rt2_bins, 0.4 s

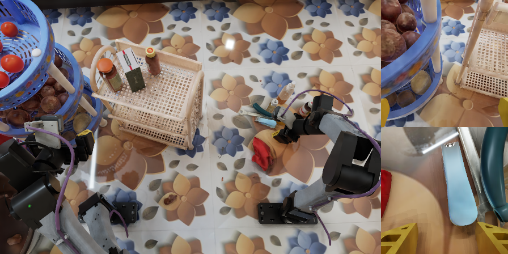R 307 -304 21, 23 53 -82, 89 -45 -4, 48. L 194 353 305, 83 -3 -56, -2 -100 3, 93. Camera -26 23 987, 33 0 -94, 0 -100 0

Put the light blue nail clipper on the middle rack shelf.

0 127 128 128 128 128 128 124 128 128 128 128 128 128 0
